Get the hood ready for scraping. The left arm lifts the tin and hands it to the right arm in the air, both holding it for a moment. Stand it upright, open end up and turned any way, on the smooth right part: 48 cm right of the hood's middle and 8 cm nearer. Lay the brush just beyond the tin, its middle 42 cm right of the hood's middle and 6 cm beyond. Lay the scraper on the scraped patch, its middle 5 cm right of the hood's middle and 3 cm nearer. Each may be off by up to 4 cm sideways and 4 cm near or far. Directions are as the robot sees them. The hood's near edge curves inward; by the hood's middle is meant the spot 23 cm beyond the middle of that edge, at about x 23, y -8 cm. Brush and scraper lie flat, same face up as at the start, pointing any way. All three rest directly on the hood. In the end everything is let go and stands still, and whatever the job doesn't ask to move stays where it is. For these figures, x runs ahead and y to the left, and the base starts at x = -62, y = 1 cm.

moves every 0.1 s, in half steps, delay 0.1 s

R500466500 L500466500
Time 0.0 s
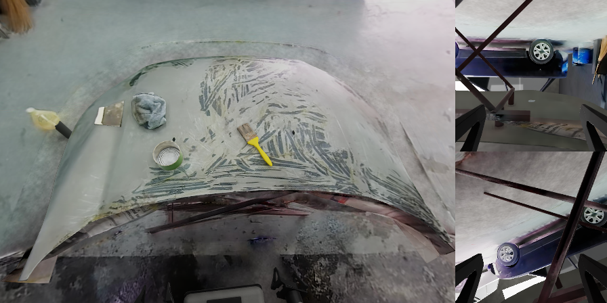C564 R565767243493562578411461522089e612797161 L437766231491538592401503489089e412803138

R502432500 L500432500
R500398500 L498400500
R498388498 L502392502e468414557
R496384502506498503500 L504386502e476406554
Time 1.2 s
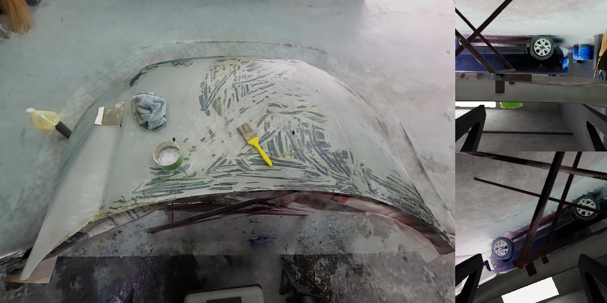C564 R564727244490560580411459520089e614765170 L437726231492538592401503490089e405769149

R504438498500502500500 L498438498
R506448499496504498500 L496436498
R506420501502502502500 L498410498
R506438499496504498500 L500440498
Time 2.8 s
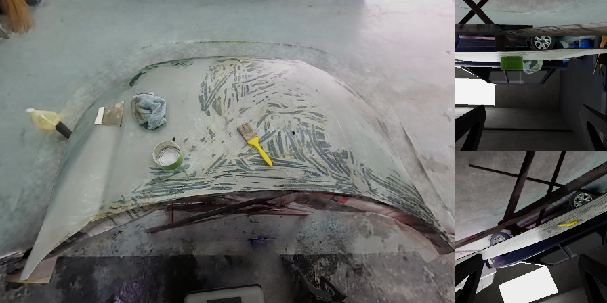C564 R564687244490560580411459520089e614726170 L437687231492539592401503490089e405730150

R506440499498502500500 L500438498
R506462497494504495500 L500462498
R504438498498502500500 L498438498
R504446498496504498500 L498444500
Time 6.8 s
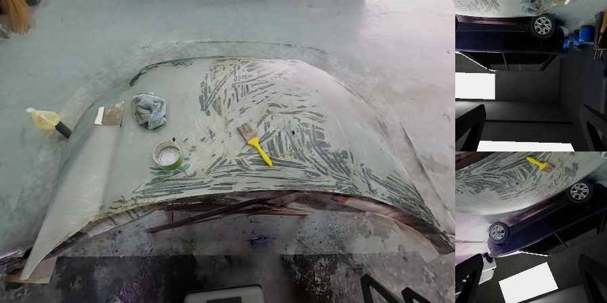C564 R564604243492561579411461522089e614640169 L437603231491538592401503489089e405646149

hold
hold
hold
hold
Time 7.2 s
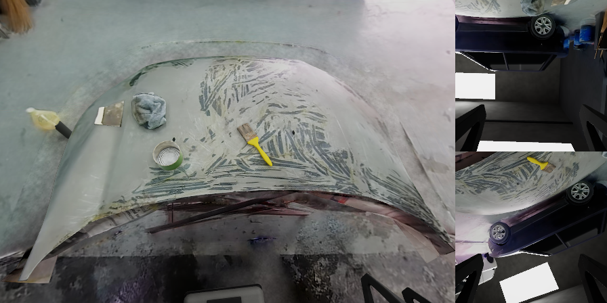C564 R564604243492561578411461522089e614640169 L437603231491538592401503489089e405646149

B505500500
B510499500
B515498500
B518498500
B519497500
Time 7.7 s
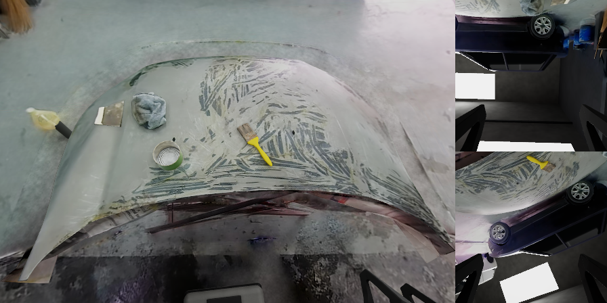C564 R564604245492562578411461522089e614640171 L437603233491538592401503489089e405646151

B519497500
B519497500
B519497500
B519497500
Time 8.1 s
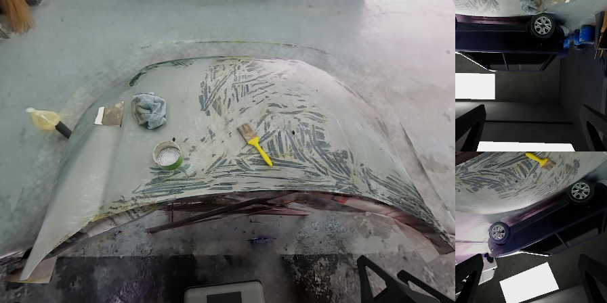C564 R564604250493561579411461522089e614640176 L437603238491538592401503489089e405646156

B519496500
B519496500
B519496500
B519497500
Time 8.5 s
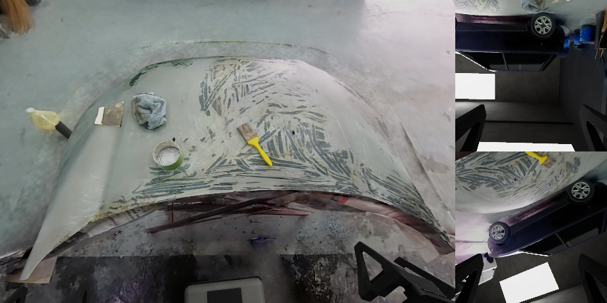C564 R564604256493561579411461522089e614640181 L437603243491538592401503489089e405646162

B519497500
B519497500
B519497500
B519497500
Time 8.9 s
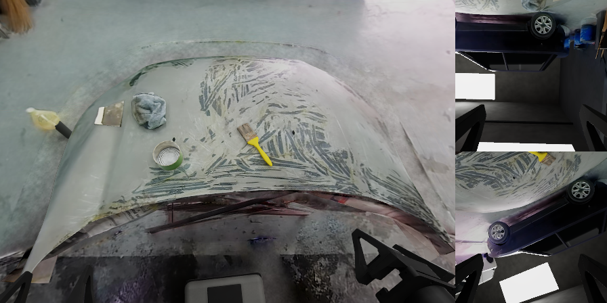C564 R564604261493561579411461522089e614640186 L437603248491538592401503489089e405646167

B519496500
B519496500
B519496500
B519497500
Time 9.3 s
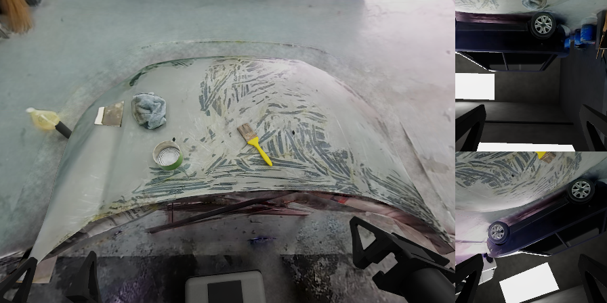C564 R565604266493561579411461522089e614640191 L437603253491538592401503489089e406646172

B519497500
B519497500
B519497500
B519497500
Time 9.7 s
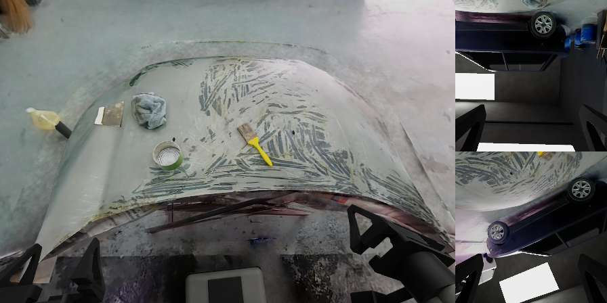C564 R565604270493561579411461522089e614640196 L437603258491538592401503489089e406646176

B519496500
B519496500
B519496500
B519497500
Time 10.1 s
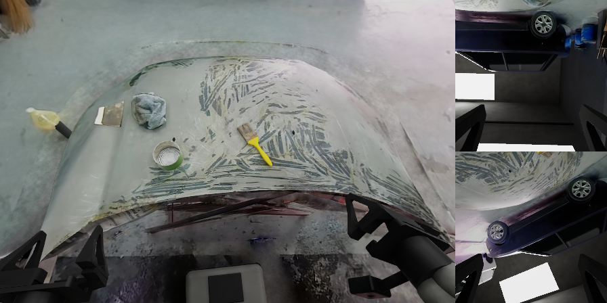C564 R565604275493561579411461522089e614640200 L438603263491538592401503489089e406646181

B519497500
B519497500
B519497500
B519497500
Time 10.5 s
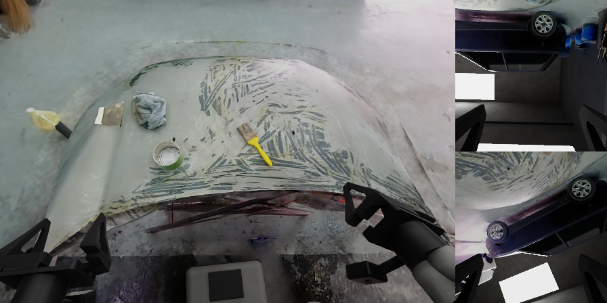C564 R565604280493561579411461522089e614640206 L438603268491538592401503489089e406646186

B519496500
B519496500
B519496500
B519497500
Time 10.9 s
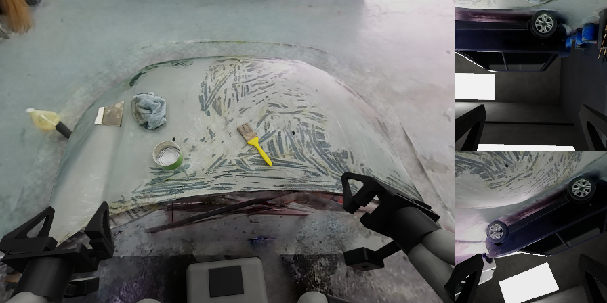C564 R565604285493561579411461522089e614640211 L438603273491538592401503489089e406646191

B519497500
B519497500
B519497500
B519497500
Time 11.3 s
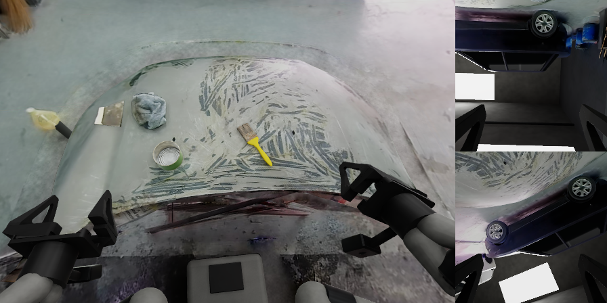C564 R565604290493561579411461522089e615640216 L438603278491538592401503489089e406646196

B519496500
B519496500
B520496500
B520497500
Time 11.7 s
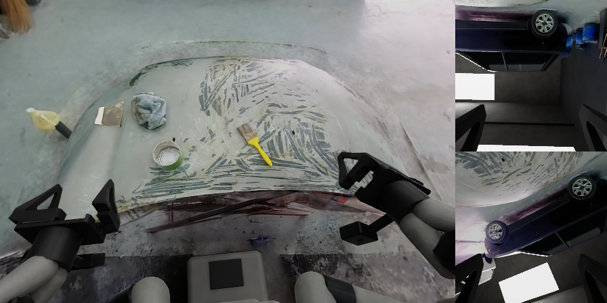C564 R565604295493561579411461522089e615640221 L438603283491538592401503489089e406646201

B520497500
B519497500
B519497500
B519497500
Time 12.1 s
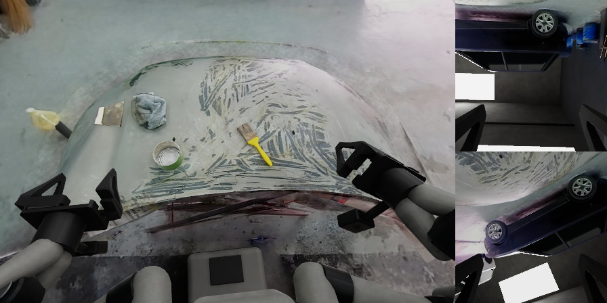C564 R565604300493561579411461522089e615640226 L438603288491538592401503489089e406646206

B519497501
B519496501
B519496500
B519496500
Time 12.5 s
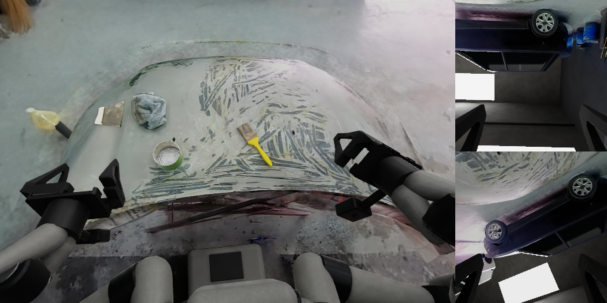C564 R565604305493561579411461522089e615640231 L438603293491538592401503489089e406646211

B519497500
B519497500
B519497500
B519497500
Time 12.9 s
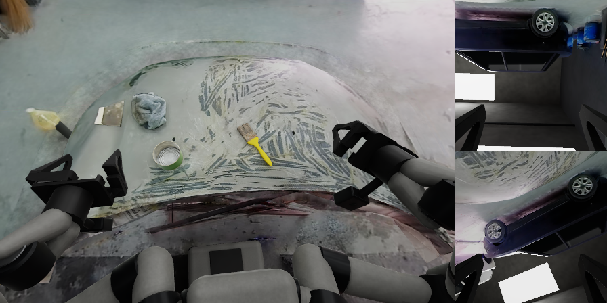C564 R566604310493561579411461522089e615640236 L438603298491538592401503489089e407646216

B519496500
B519496500
B514497500
B509498500
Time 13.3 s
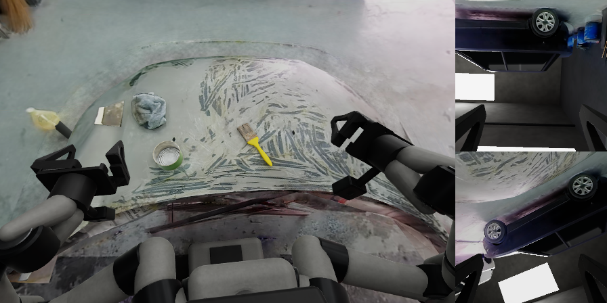C564 R566604315493562578411461522089e615640240 L438603303491538592401503489089e407646220

hold
hold
hold
hold
R485516506498488496460 L499516508496504500460
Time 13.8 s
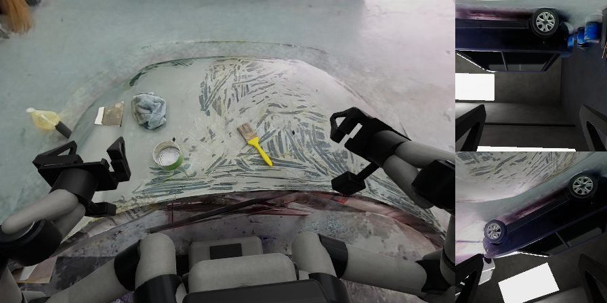C564 R566604316493562578411461522089e615640242 L438603304491538592401503489089e407647222

R468534515499478492460 L498536518494506501460
R449554525499468490460 L497564530488510501464
R441562526501462488477 L496578534486512503485
R441564526499460486494 L496582538486514501500
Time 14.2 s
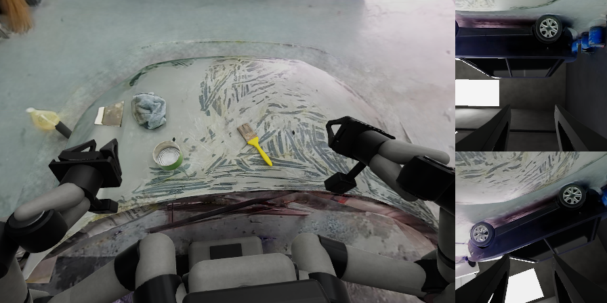C564 R560611319485562577407466509036e615640242 L438612308495543590400501494040e407649222

R441562526499460486500 L498582536486514501500
R439560524499460486500 L496580536486514501500e503512494
R439562522499458486500 L498576536486514503500e500506496
R439562522499458486500 L496588538482514502500
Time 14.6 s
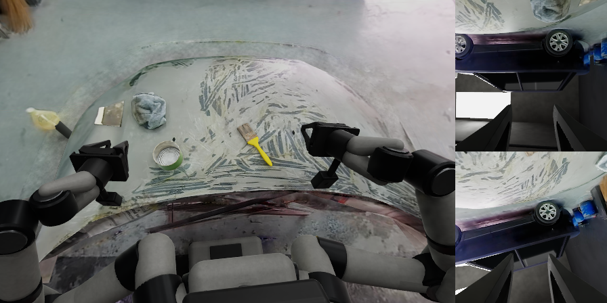C564 R550623325472564571404475484032e616639245 L437628316502551586400500503039e408653222

R441562522499460486500 L500588536482516502500
R440562520499460486500 L498576536486514503500
R440562518497458486500 L498572536488514503500e494494503
R440564518497458486500 L500576536488516503500e492482499
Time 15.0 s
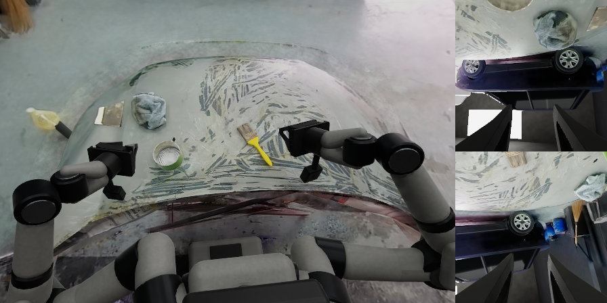C564 R539635331460566563410484460032e615634252 L435646323509562578401498513039e407655224

R440562518497458486500e495452548 L500582536484514500500
R442564518497458486500e491448549 L502590536482514500500
R438546516503458486500 L498580538486514501500
R436540519503460488500 L496580538486514503500
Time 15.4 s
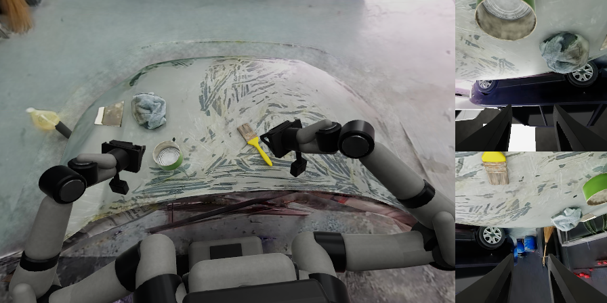C564 R529649336452572550423492437032e613627262 L435663331515569570403498523039e405651226

R441562522497460488500 L494580538484512502500e483438524
R448560519497464488500 L497568532488510501500e487438527
R454552515497470490500 L497558524488510501500
R471526505496484496500e479470528 L499538510492506501500
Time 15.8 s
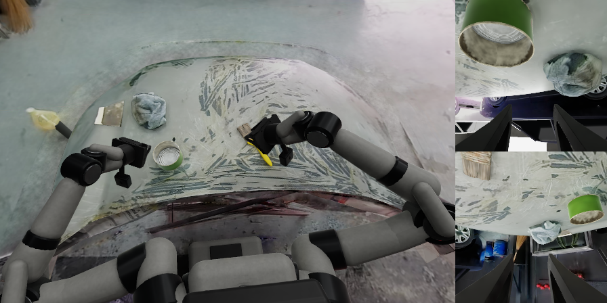C564 R517661341447576537443501418032e608620273 L435678338520576561405500531039e402641231

R488510499496494500500e493478509 L500512504
R495490493
R493488493
R495494491
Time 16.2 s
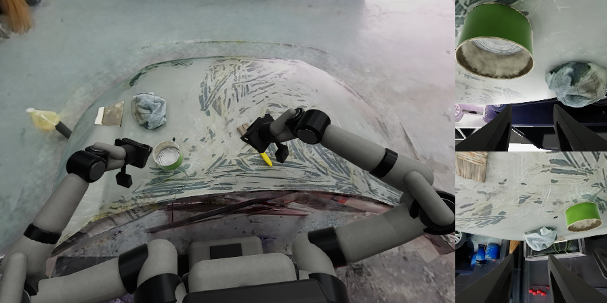C564 R517663343448578536444500417032e605617276 L435680338520577560405500532039e402639232

R495494491
R495494493
R496496496
R498496498
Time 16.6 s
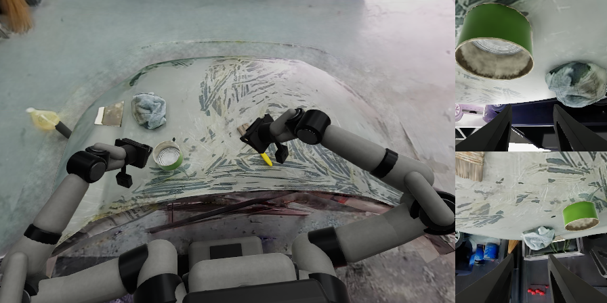C564 R516662342447577535444499417032e605617276 L434680338520577560405500532039e402639233

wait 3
L503512510500500498500
L508526521502500496500
L509548527500500496500
L509554525498502496500
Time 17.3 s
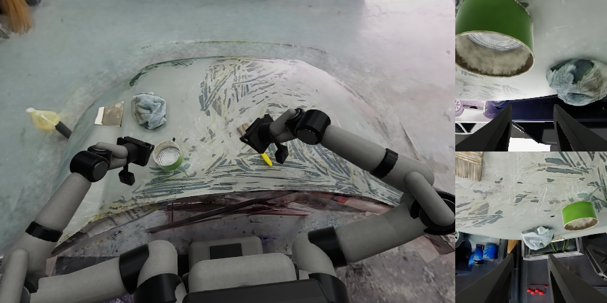C564 R516662341447577535445499417032e605617276 L436684342522575563405501532039e402637235

L508548523498502498500
L504534517
L503528510498500500500
L501526508
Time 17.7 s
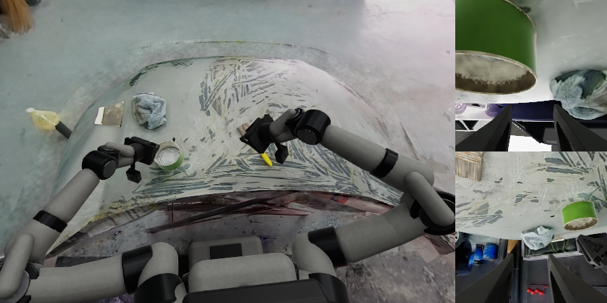C564 R516662341447577535445499417032e605617276 L438690346524574563406502533039e402633239

L500520504
L500520500
L498518502
L498522500
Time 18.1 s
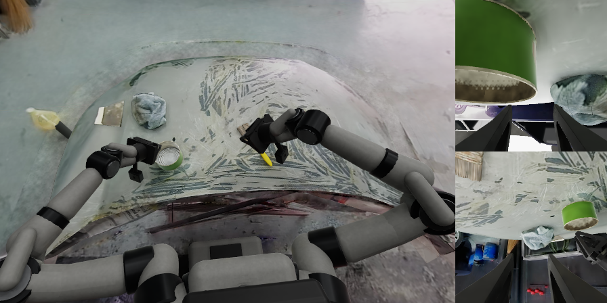C564 R516662341447577535445499417032e605617276 L438693347524574563406502533039e402632241

L498516500
L498514500
L496516502
L498520500
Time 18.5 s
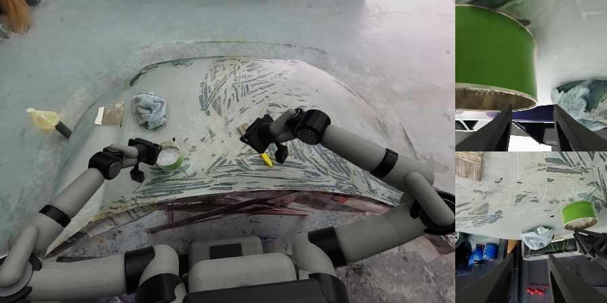C564 R516662341447577535445499417032e605617276 L438696348524574563406503533039e402631242

L498516498
L496508498500498500461
L494504499500498500461
L496504498498498500475e500490502
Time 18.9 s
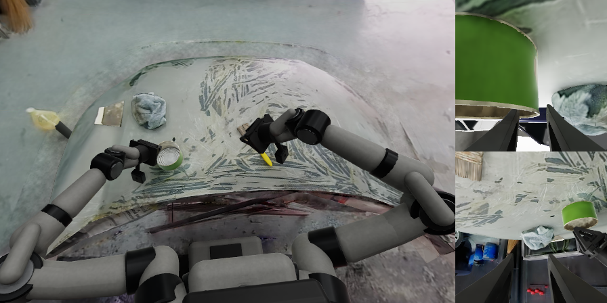C564 R516662341447577535445499417032e605617276 L438697348524574563406503533007e402631243

L498504498498498500494
L496504498498498500495
L498502498498500500495
L498502498498500500495
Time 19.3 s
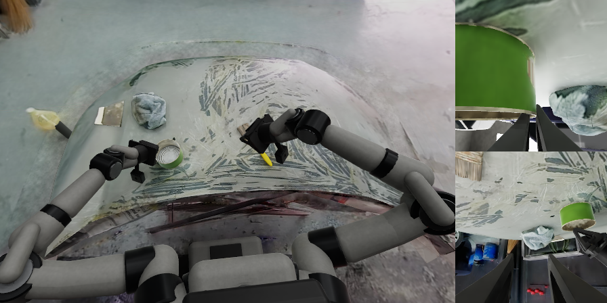C564 R516662341447577535445499417032e605617276 L437698348524574563405504532005e402631243

hold
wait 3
L500478498
L500456498
L516430502502504500495
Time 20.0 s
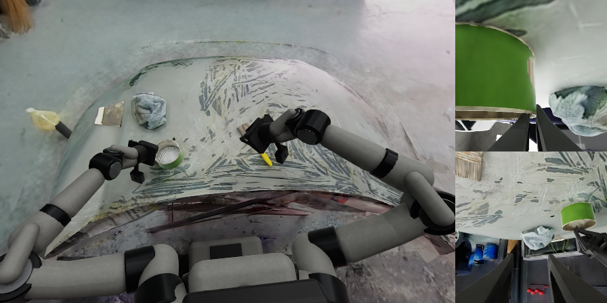C564 R516662341447577535445499417032e605617276 L437696347524575561405504532005e402630243

L531414509504506500495
L571426510506516503495
L595448510504522504495
L618472503502526504495
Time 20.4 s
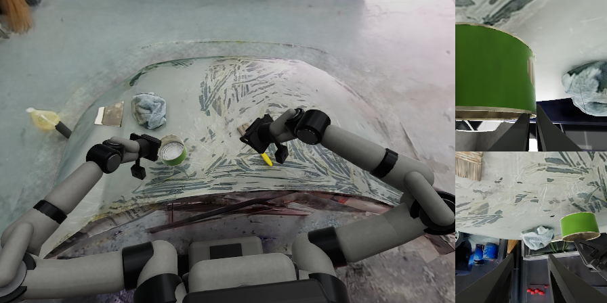C564 R516662341447577535445499417032e605617276 L449686347530576558409505540005e403624246

L618476507503526506495e528448559
L618478507503528506495e534456562
L616492502500526504495
L612498502498524502495
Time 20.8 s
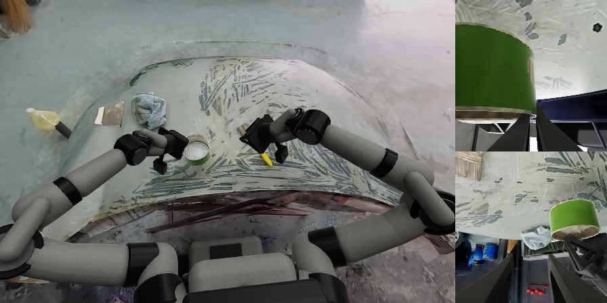C564 R516662341447577535445499417032e605617276 L471683347537577553417501556005e410614257

L618486505500526502495
L600484507502522502495
L584490501500520502495
L548494499500512500495
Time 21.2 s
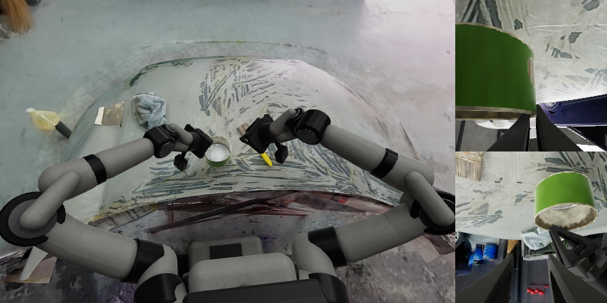C564 R516662341447577535445499417032e605617276 L490682348542578547426500567005e418607268

L522492502e505504509
L508490503e496508500
L504488502
L502488504
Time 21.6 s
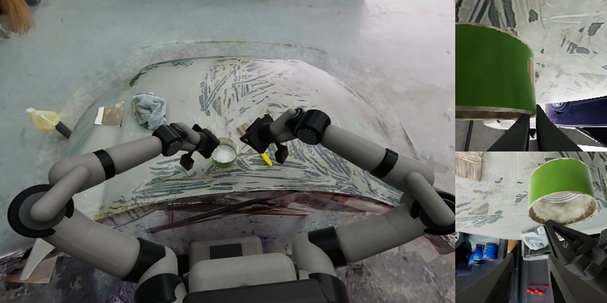C564 R516662341447577535445499417032e605617276 L493682348544578546428500569005e420607270

L502488504
L502490502
L502494500
L502496500
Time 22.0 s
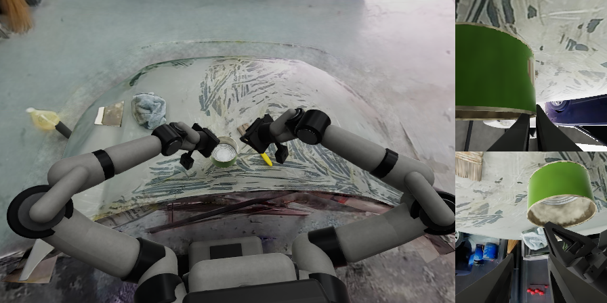C564 R516662341447577535445499417032e605617276 L493681348544577546428500569005e420607270

hold
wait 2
R489514509
R476530520
R465548528
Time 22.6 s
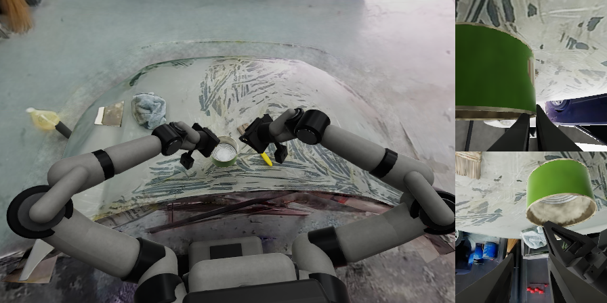C564 R513663342445576534446499416032e604617278 L493681348544577546428500569005e420607270

R468558533502502498500
R470554533e466474537
R484538522e473466525
R488526517
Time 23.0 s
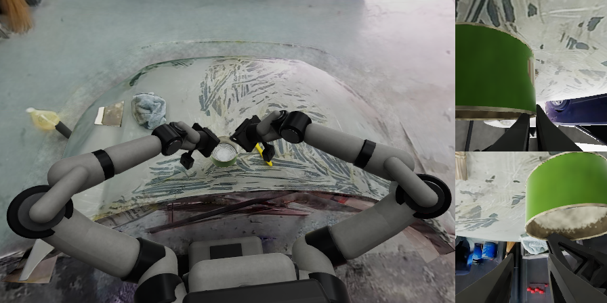C564 R508674348446577534444498417032e599615284 L493681348544577546428500569005e420607270

R483518512
R491526511
R499528514e485484512
R501522512e485478510
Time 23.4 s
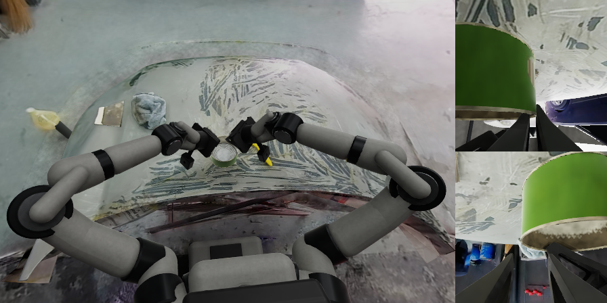C564 R505677349445576535445498417032e596612286 L493681348544577546428500569005e420607270

R499516508
R496508502
R500514504
R501516506
